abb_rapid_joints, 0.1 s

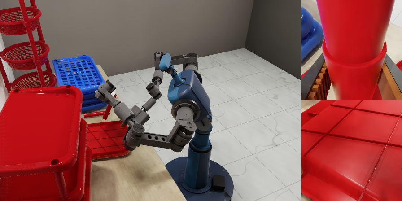R joints 31 110 -72 33 49 64, 481 200 91, 57 69 -44, 77 -64 0, 68. L joints -56 70 -57 -139 74 72, 598 88 200, 4 -75 -66, -92 23 -31, 28. Base. Camera 85 1515 1232, 15 -81 -56, -98 -18 0
T_ROB_R: MoveAbsJ [30.6,110.4,-72.2,32.5,48.6,63.9], vmax, fine, tool0;
T_ROB_R: g_MoveTo 67.5;
T_ROB_L: MoveAbsJ [-56.1,70.2,-57.0,-138.9,73.5,71.8], vmax, fine, tool0;
T_ROB_L: g_MoveTo 28.4;
Set_base [0.0,0.0,0.0];

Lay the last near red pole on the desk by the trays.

T_ROB_R: MoveAbsJ [30.5,110.4,-72.4,32.4,48.7,64.0], vmax, fine, tool0;
T_ROB_R: g_MoveTo 68.0;
T_ROB_L: MoveAbsJ [-56.9,79.1,-45.3,-133.8,79.2,80.4], vmax, fine, tool0;
T_ROB_L: g_MoveTo 0.0;
